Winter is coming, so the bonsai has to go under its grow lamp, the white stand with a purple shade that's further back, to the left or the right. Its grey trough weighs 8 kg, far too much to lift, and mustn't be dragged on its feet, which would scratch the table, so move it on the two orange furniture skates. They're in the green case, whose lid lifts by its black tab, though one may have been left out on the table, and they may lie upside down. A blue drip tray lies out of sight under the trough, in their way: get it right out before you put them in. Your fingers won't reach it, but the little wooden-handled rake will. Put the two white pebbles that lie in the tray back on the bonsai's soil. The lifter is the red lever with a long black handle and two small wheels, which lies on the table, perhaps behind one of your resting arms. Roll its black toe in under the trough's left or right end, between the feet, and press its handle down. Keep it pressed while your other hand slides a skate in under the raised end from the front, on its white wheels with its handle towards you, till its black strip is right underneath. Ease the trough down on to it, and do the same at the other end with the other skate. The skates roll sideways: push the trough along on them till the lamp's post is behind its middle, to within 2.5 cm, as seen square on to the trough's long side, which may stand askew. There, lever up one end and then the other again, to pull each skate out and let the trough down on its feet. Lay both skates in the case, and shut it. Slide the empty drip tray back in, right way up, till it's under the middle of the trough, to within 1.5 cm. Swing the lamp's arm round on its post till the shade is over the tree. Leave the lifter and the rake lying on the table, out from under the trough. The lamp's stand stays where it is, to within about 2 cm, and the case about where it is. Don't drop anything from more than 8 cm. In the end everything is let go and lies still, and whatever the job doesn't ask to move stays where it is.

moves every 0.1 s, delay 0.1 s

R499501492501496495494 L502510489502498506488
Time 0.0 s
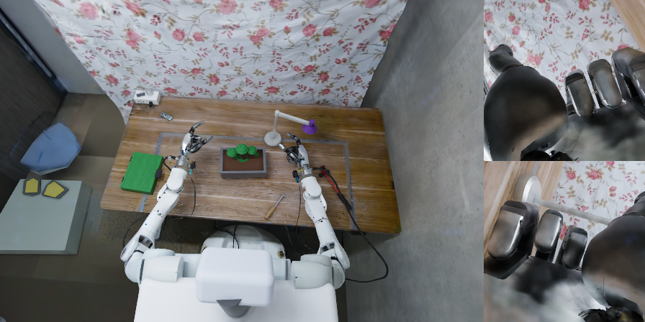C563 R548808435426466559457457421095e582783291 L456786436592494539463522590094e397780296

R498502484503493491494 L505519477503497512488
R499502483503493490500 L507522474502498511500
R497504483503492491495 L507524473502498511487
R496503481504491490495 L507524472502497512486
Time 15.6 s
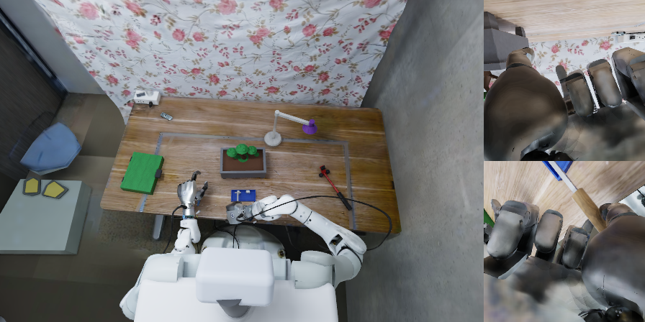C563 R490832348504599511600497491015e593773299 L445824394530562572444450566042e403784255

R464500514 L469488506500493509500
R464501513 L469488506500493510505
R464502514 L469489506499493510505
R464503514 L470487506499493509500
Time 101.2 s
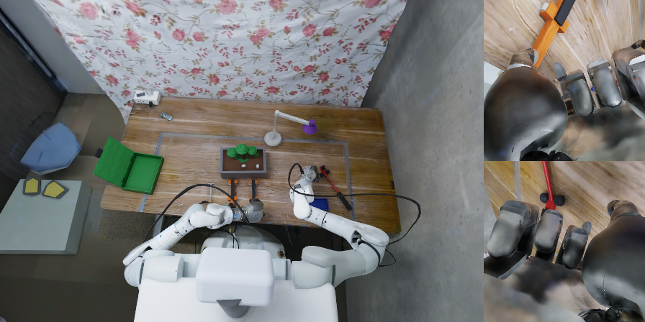C563 R577835394512599510466513407032e609754299 L509833355500581559599493510030e400783289

R527495501500511504500
R531496498499514507500
R526494501500511505500
R527493500501511505500
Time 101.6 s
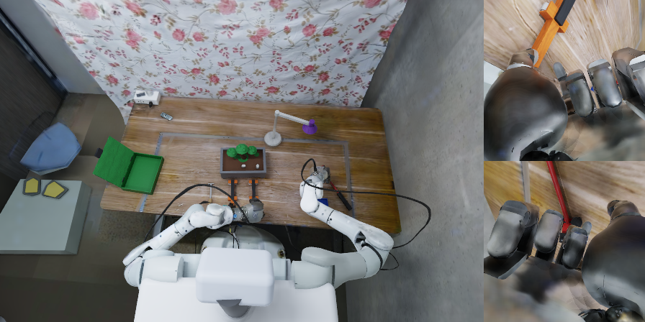C563 R590834393504600506447507416032e611752296 L509833355500581559599493510030e400783289

R531495495501514508500e506498486
R527494497501511505500e504501487
R526496494502511506500
R529499488501514509500
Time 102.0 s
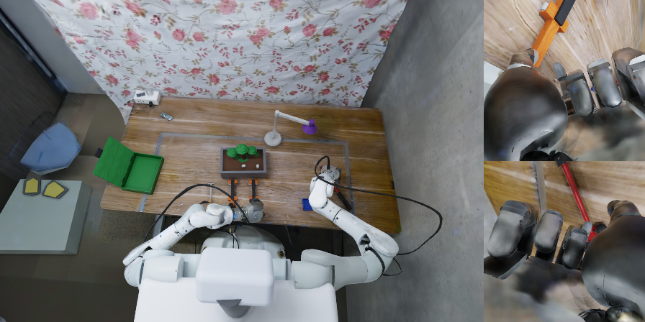C563 R599832391495600508434503425032e613751292 L510833355500581559599493510030e400783289

R537495486503517510500
R534494486505516509500
R523497489503510505500e502506477
R518500487503508504500e499512477
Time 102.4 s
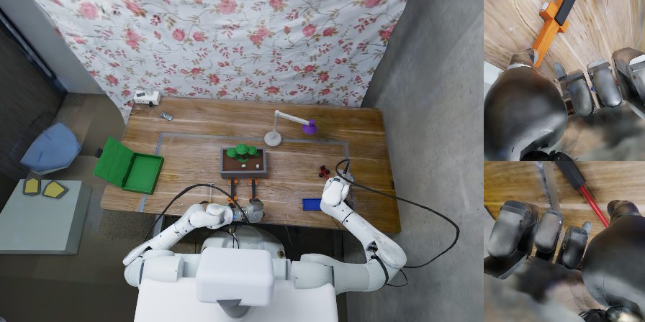C563 R611829387485598515420497440032e615749284 L509833355500581559599493510030e400783289

R515504484503510506500
R517503483503510505500
R511502489502506504500
R507505492501505503500
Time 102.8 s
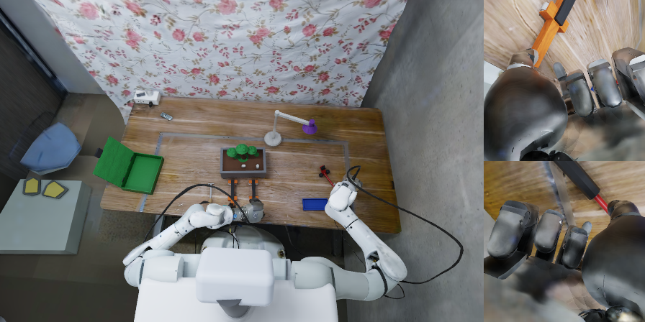C563 R616829382480596521414494449032e615753276 L509833355500581559599493510030e400783289

R506508493501505502500e494515489
R505508494502504502500e493516489
R503509493501504502500
R505507494501503501500
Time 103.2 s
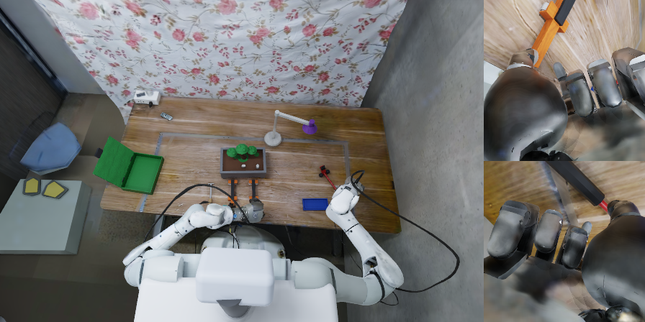C563 R618832380479595525412492454032e613757272 L509833355500581559599493510030e400783289

R506506495501503501500
R505506495501504502500
R503504497e495510494
R502502498e496507496
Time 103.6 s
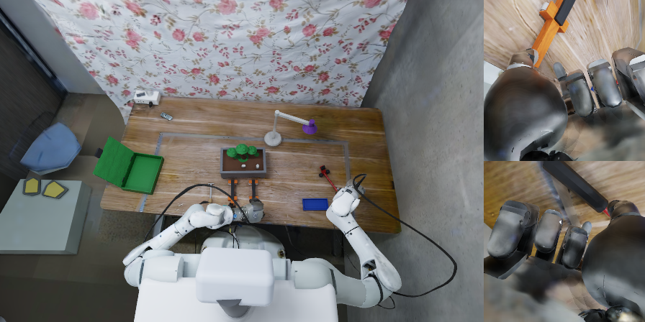C563 R619834379478594527410492457032e612759270 L509833355500581559599493510030e400783289

R500502499
hold
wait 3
R499507500
R498512500
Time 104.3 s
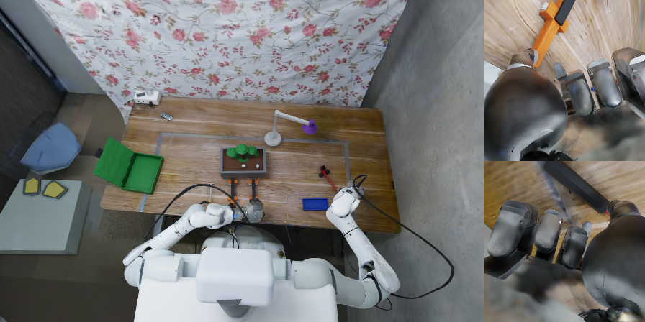C563 R619834378478594527410491458032e610761270 L509833355500581559599493510030e400783289

R498514500
R499508500
R500506501
R500506501
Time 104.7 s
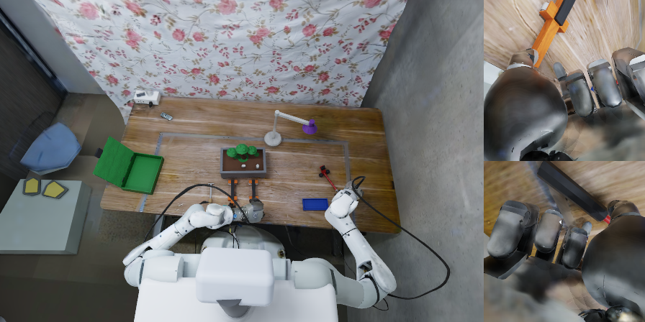C563 R619838378478594527410491458032e609763270 L509833355500581559599493510030e400783289

R500508500e493510496
R500508500e492511496
R498509498500500501489
R500507499500500500489
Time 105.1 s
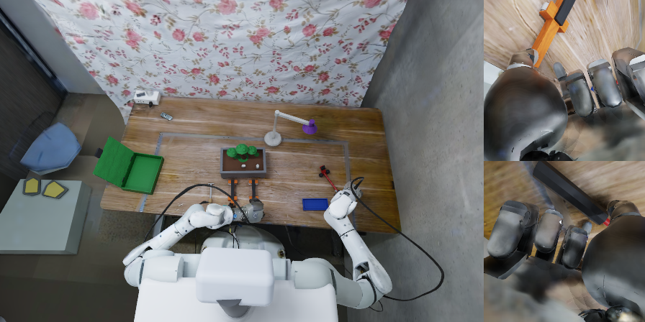C563 R619841379478594528410491458032e607766269 L509833355500581559599493510030e400783289

R501503500500500499474
R501501500500500499478
R500500500500500500485
R500500500500500500485
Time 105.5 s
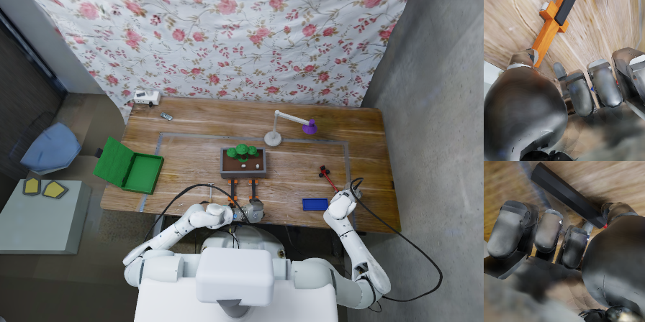C563 R619842379478594528410491458019e607766269 L509833355500581559599493510030e400783289

R500501500500500500485
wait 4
R499487502500498500490
R498473503499497499490
R493472516499490496490
R487479528498483494490
R479487530497481493490
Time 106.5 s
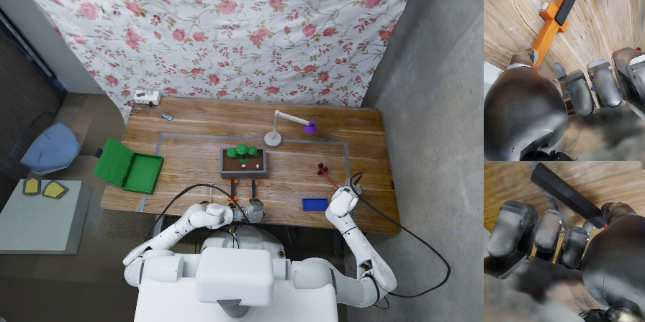C563 R616836382478595523414492449019e610762272 L510833355500581559599493510030e400783289

R479488530497483492490
R485491522498489495490
R484490522498489494490
R480488525498487492490
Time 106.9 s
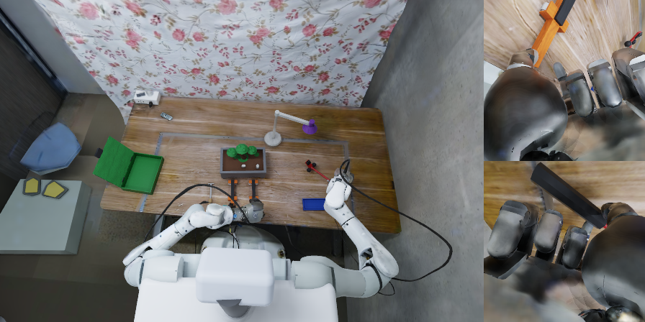C563 R609833391482597514426496433019e612758281 L510833355500581559599493510030e400783289

R481490521499489494490
R480488521499489494490
R476489522498486493490
R480490519499489495490
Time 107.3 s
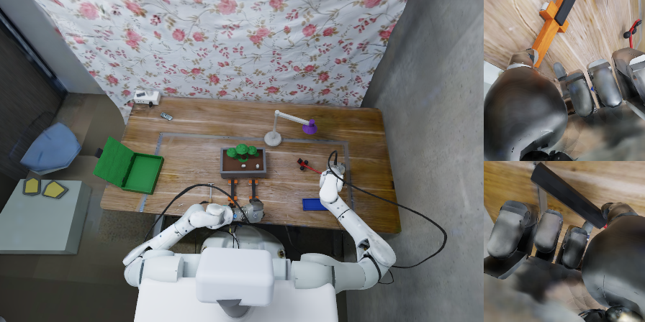C563 R601830399490599507439500421019e611757289 L510833355500581559599493510030e400783289

R481489519500489494490
R477488520499485492490
R480491515499489495490
R481489516499489495490
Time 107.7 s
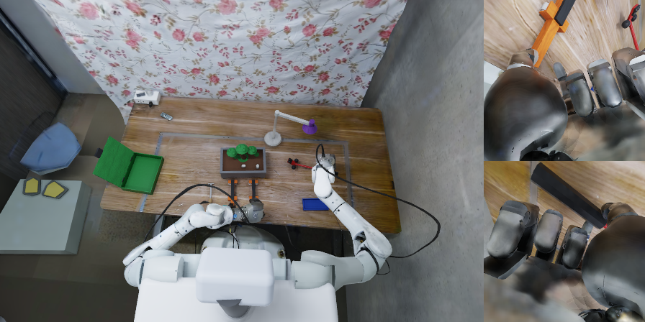C563 R593827406497600504454502411019e609756295 L510833355500581559599493510030e400783289

R477488519498485492490
R481490514499490494490
R482488515499490494490
R478488516497486492490
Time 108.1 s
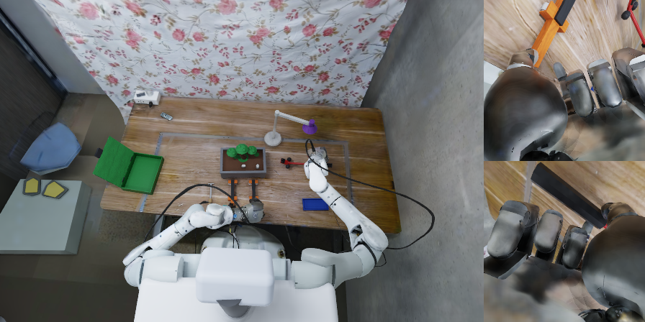C563 R586824412506600501469503405019e607756301 L510833355500581559599493510030e400783289

R481489514498490495490
R484489513499493494490
R485490512497492492490
R480491511497491494490
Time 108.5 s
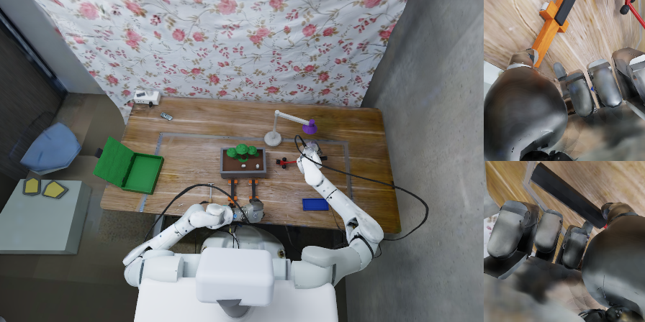C563 R579821417515599498483500401019e604755308 L510833355500581559599493510030e400783289

R488491510499494496490
R492496508499496496490
R492500506498497496490
R491501505498498497490
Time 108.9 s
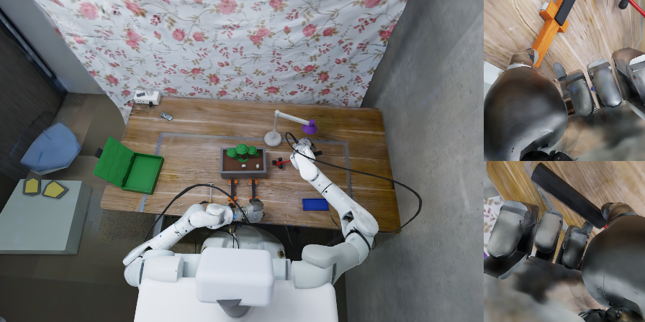C563 R574820420522597496492497400019e601755313 L510833355500581559599493510030e400783289

R493500504498498497490
R494500504498498497490
R494500504499498497490
R494500505499498497490
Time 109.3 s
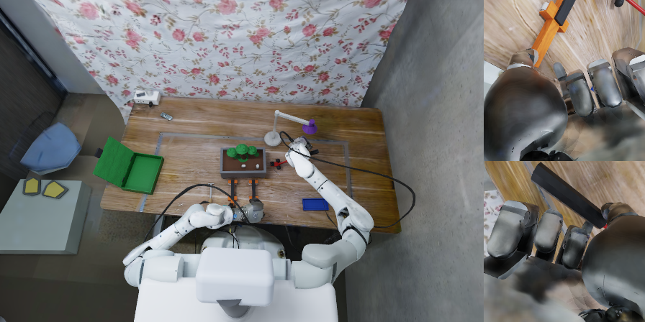C563 R571820421526596493495494400019e598755317 L510833355500581559599493510030e400783289

R495500503e497494508
R498499502e500493505
R501497502
R502496502
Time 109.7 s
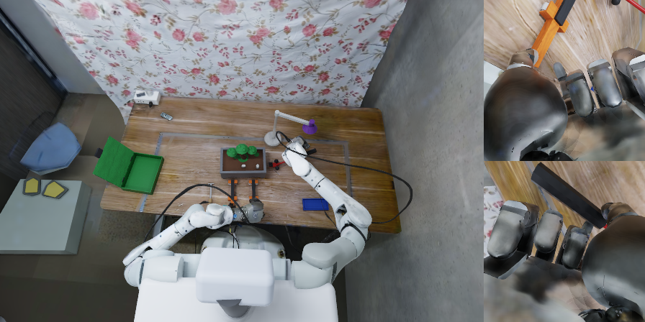C563 R569821422528596492496493400019e596754319 L510833355500581558599492510030e400783289

R501498501
R501498501
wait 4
R493505497499500498490 L500511500
R486509495498501497490 L500522500
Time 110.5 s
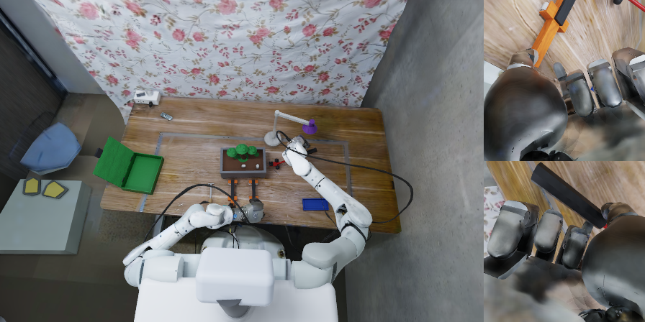C563 R569821422528596493496493400019e597753319 L510833355500581558599492510030e400783289

R477509494498500497490 L498527499
R475505496 L499523498
R475503497 L499512499500499501469
R476504496 L499505499500499501469
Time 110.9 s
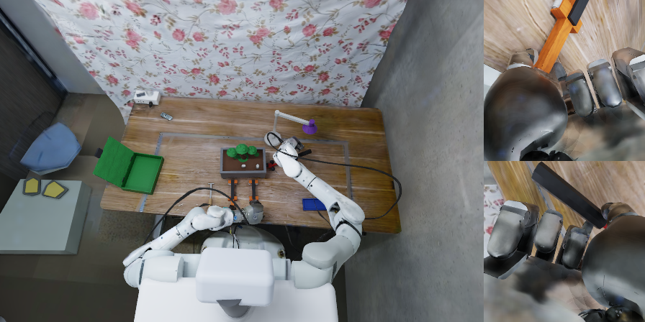C563 R562822421532594491495493400019e592756322 L510841355501581559599492510022e400784288

R488510497499500508490 L500501500500500500490
R498517498498500515490e515496491 L500501500500500500490
R510519499498501517490e521495486 L499501500500500500490
R511522499497501517490
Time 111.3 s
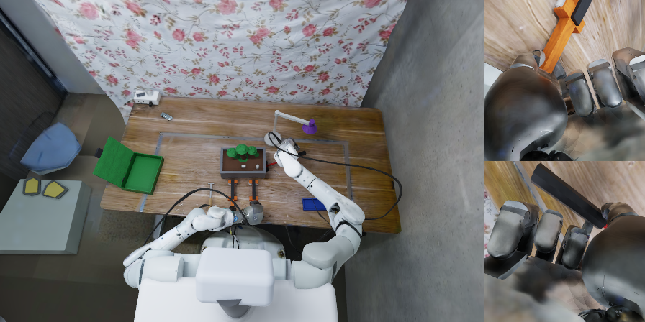C563 R556826421517598491497491400019e593756321 L510842355500581559599492510014e400784287

R510524498497501517490
R508524497497501515490
R507518497498501509490
R505516497498501507490
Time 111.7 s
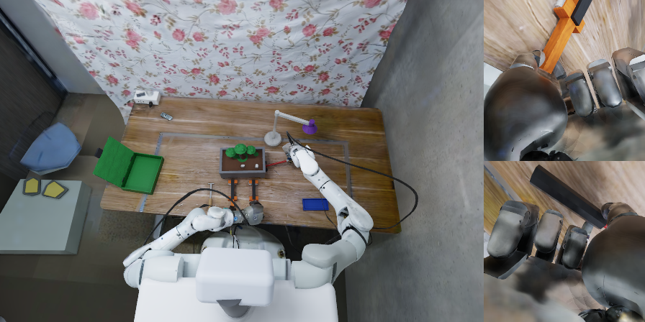C563 R558832422495599489499489401019e598755316 L510842355500581559599492510014e400784287

R504516497498501508490
R504516497498501508490
R504515496498500506490
R504511496498500503490
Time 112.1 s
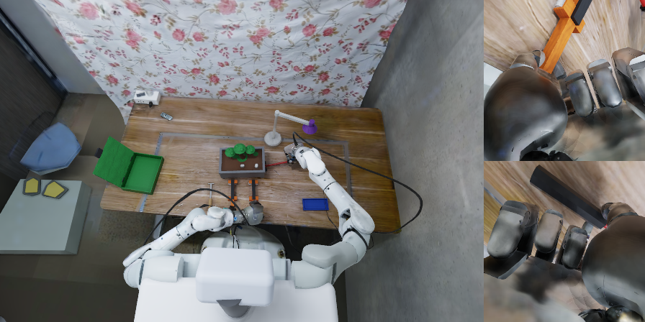C563 R558836422485598489500489401019e599756315 L510842355500581559599492510014e400784287

R504511496498501503490
R503513496498501505490
R503515496498501506490
R503512496498501503490
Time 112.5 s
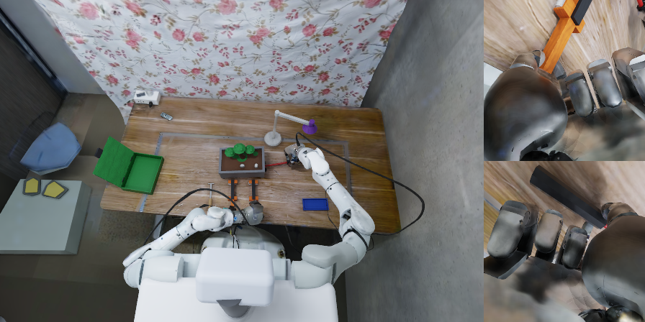C563 R558838422477597488502488401019e599756314 L510842355500581559599492510014e400784287

R504509496
R504507496
R504507496
R504507496
R504507496
R504507496
R504507496
R504507496
R504507496
R504507496
R504507496
R504507496
R504507496
R504507496 L499499508499500499490
R504507496 L497497516498501498490
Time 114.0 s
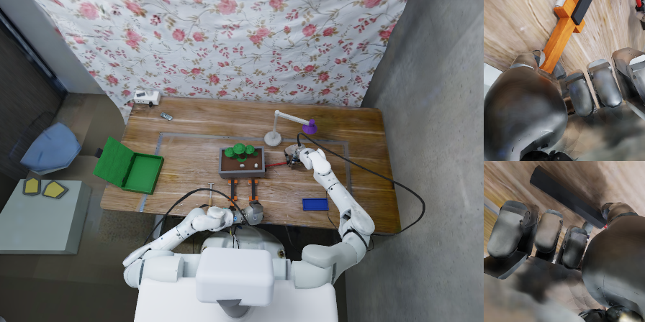C563 R557839422475596488502488401019e599757314 L510842355501581558599492510014e400784288

R504507496 L496497529
R504507496 L497497538
R504507496 L500496540
R504507496 L501495540
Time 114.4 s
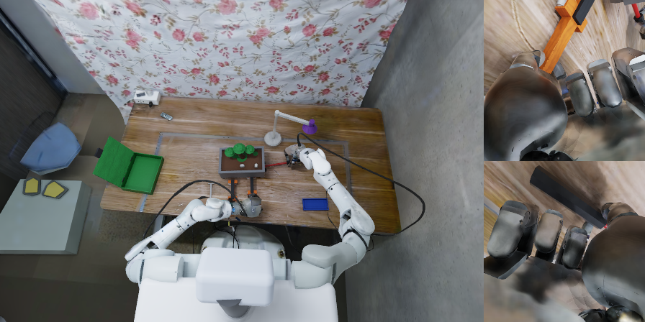C563 R557839422475596488502488401019e599757314 L508843365502582557599492509014e401783294

R504507496 L501495527
R504507496 L502495523
R504507496 L504496521
R504507496 L502495524
